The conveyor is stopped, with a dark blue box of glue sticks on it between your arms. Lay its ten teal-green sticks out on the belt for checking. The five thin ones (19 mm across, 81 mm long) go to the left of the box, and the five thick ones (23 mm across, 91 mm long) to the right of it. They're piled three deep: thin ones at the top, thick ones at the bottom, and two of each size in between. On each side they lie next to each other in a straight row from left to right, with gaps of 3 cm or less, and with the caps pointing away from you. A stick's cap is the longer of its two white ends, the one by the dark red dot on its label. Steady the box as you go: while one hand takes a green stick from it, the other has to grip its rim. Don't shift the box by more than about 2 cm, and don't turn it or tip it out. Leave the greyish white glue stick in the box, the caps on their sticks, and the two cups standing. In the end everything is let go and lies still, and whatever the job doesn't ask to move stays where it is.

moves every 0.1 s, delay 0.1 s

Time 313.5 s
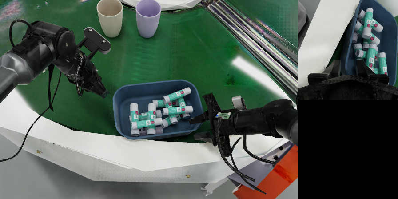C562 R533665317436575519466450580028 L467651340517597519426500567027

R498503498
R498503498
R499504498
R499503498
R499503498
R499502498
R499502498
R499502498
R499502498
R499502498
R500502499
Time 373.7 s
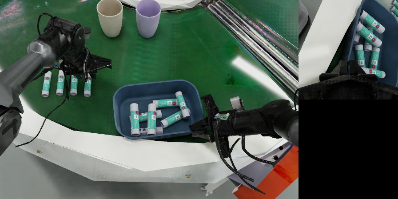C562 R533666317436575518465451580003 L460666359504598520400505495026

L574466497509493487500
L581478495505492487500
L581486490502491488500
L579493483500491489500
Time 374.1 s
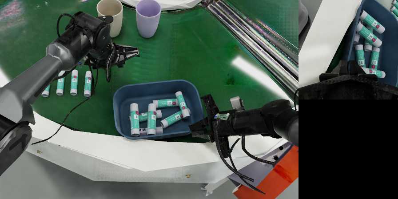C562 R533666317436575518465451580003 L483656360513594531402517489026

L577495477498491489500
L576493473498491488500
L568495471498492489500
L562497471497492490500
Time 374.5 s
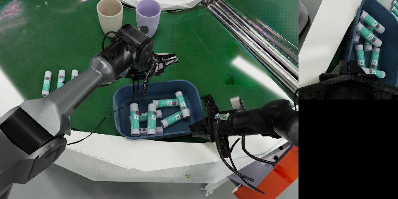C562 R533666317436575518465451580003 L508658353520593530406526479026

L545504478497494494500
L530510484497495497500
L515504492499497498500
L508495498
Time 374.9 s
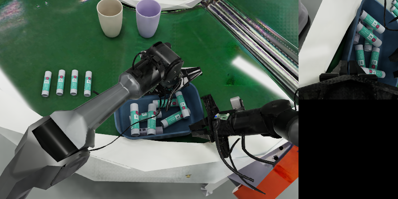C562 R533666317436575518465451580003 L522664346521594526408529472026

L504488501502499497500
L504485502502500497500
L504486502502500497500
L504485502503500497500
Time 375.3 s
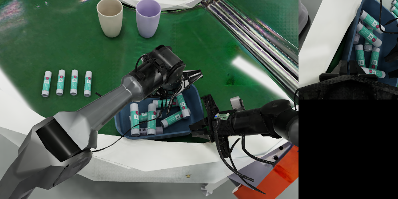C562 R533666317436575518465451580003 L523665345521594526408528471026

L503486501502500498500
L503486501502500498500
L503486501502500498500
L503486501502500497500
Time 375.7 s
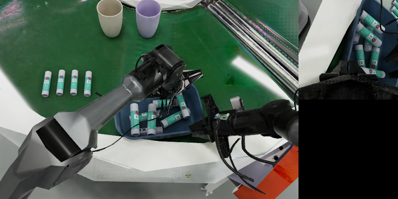C562 R533666317436575518465451580003 L523665345521594526408528471026

L503487501502500497500
L503487501502500498500
L504486501503500498500
L504486502503500497500
L503486502502499497500
L503486502502499497500
L503486502502500497500
L504486502503500497500
L504486501503500497500
L504486501503500497500
L504486502502500497500
L504484503503499497500
L504484503503500497500
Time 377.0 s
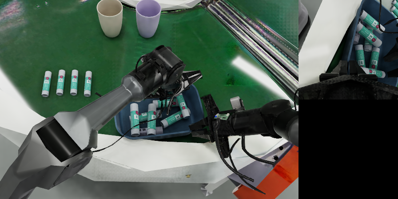C562 R533666317436575518465451580003 L523666345521594525408528471026

L504485502503500497500
L504485502503500497500
L504484502503499497500
L504484503503499496500
L504484503503499496500
L504484503503499497500
L505484502503500496500
L504484502503500496500
L504484503503500497500
L505483503503499496500
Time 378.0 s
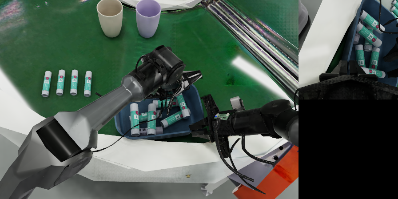C562 R533666317436575518465451580003 L522666345520595525408527471026

L505482502503499496500
L504483502503499496500
L505483502503500497500
L505483502503500497500
L504483503503500496500
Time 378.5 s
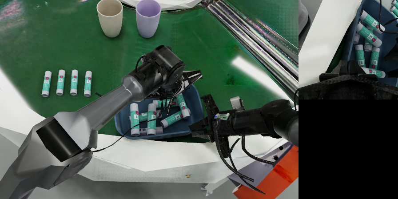C562 R533666317436575518465451580003 L523666345521594526408528471026

L503485502502499497500
L503485502502499497500
L504485502503500497500
L504485501503500497500
L504485501502500497500
L504485502502499497500
L504485502503499497500
L503485502502499497500
L503486501502500497500
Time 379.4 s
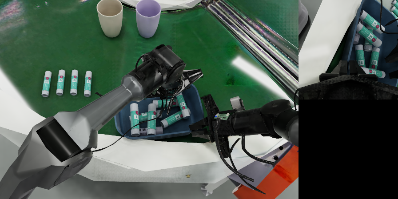C562 R533666317436575518465451580003 L523665345521594526409528471026

L503486501502500497500
L503486501502500497500
L503486501502500497500
L503486501503500497500
L504485501503500497500
L504484502503500497500
L505482502503499496500
L505482502503499496500
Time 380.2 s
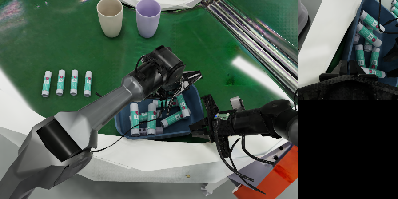C562 R533666317436575518465451580003 L522666345520595525408527471026

L505483502503500497500
L504484502503500497500
L504484502503500497500
L503484502502500497500
L503484502502500497500
L504484502502500497500
L504485501503500497500
L503486501503500498500
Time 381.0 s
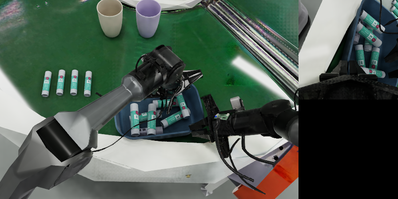C562 R533666317436575518465451580003 L523666345521594526408528471026

L503487501502500498500
L503485502502500497500
L503485502502500497500
L504485501502500497500
L504485501503500497500
L504485501503500498500
L503485502503500497500
L503485502502500497500
L503485502502500497500
L504485502503500497500
L504485501503500497500
L504485502503500497500
L504485502502500497500
L504484502503500497500
L504484502503500497500
L504485501502500497500
L504485502502500497500
L504485502503500497500
L503485501503500497500
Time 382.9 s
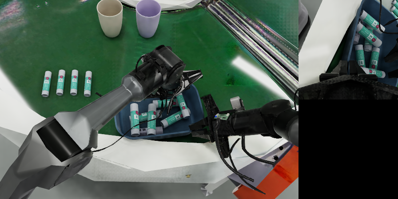C562 R533666317436575518465451580003 L523666345521594526408528471026

L503486501502500498500
L504485502502500497500
L504483502503500497500
L503485501502500497500
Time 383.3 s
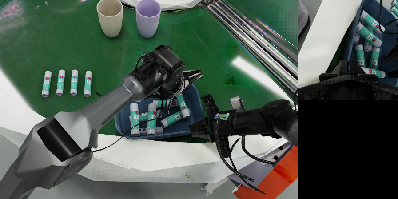C562 R533666317436575518465451580003 L523666345521594526408528471026

L504485501503500497500
L504485502503500497500
L504485502503500497500
L504484502503500497500
L504484502503500497500
L504484502503500497500
L504484502503500497500
L504484502503500497500
L503485502503500497500
L503487502503500498500
L502490502
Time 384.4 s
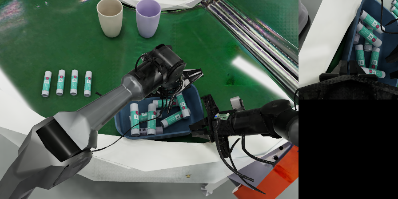C562 R533666317436575518465451580003 L523664345521594526409529471026

L502494501
L502495501
L502495500
L502495500
L502495500
L502495500
L502495500
L502495500
L502495500
L502495500
L502496500
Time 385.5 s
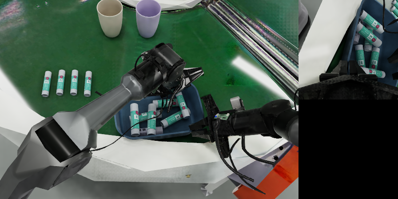C562 R533666317436575518465451580003 L523663346522594528409530472026

L501497500
L501498500
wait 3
L507505493500502499506
L512510487499503499506
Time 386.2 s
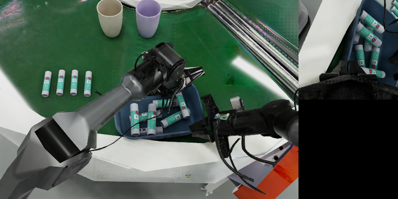C562 R533666317436575518465451580003 L524662346522593528409530472029

L512511487499503500500
L509516490
L505519494
L502522498
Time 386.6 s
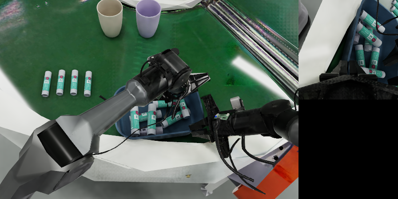C562 R533666317436575518465451580003 L527664342524593528408531475031

L501521499
L501518499
L501518499
L502519499
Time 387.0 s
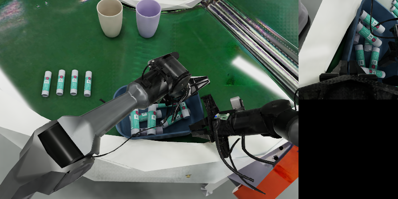C562 R533666317436575518465451580003 L528667342525593528409532475031

L502521499
L502521499
L501518499
L500514499
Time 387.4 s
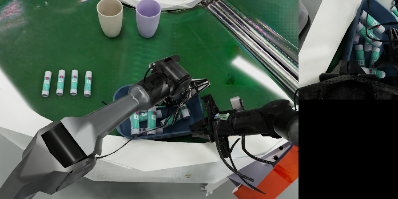C562 R533666317436575518465451580003 L529670342524593528408531475031

L499512500
L499512500
L499511500
L499511499
L499510500
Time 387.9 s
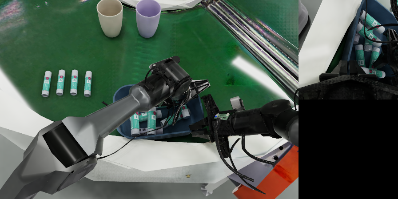C562 R533666317436575518465451580003 L529671342524593528408531475031

L499510500
L499509499
L499509499
L499510500
L499510500
L499509499
L499509499
L499510500
L499510500
L499509500
L499509500
L499509500
L499510499
L499510500
L499508500
L499508499
L499507499
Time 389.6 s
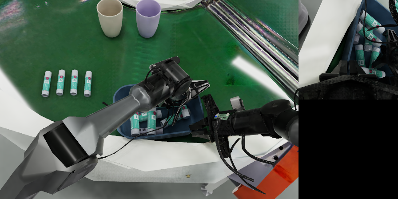C562 R533666317436575518465451580003 L529671342524593527408531475031

L499507500
L499507500
L499507500500501501500
L499507500
L499507500
L499507500
L499507499
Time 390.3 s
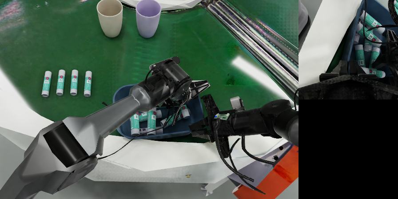C562 R533666317436575518465451580003 L529672342524593528408531475031

L498507499
L498507500
L499506499
L499505500
L499505500
L499505500
L499505500
L499505500
L499505500
L499504500
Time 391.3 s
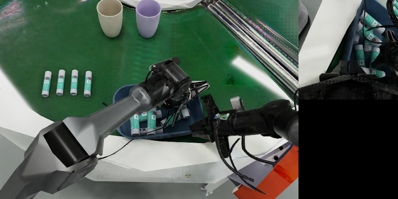C562 R533666317436575518465451580003 L529672342524593527408531475031

L499503500
L499503500
L499503500
L499503500
L499503500
L499503500
L499503500
L499503500
L499503499
L499503500
L499503500
L499503500
L499503500500500500495
L499503500500500500495
L499503499500500500492
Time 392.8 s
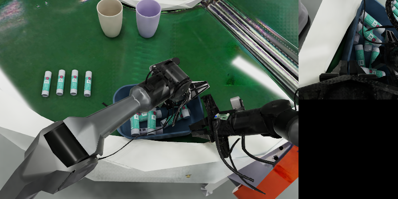C562 R533666317436575518465451580003 L529673342524593528408531475027

L499502499499500501492
L499502499499500501492
L499501499499500501492
L498501499499500501492
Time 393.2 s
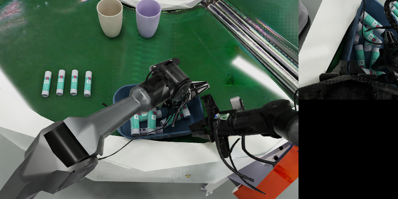C562 R533666317436575518465451580003 L529673342524593528408531475018

L498501498499500501495
L498501498499500501495
L498501499499500501506
L498501498
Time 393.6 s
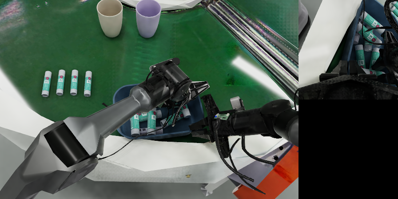C562 R533666317436575518465451580003 L529673342524593528408531475018

L498501498
L498501498
L497486499499500500500
L496470500500500499500
L481454504500495498500
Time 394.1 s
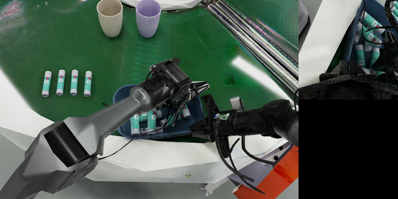C562 R533666317436575518465451580003 L529672342524593528408531476018

L468440509500489496500
L444453511496477498500
L424475511491467501500
L413494505489462504500
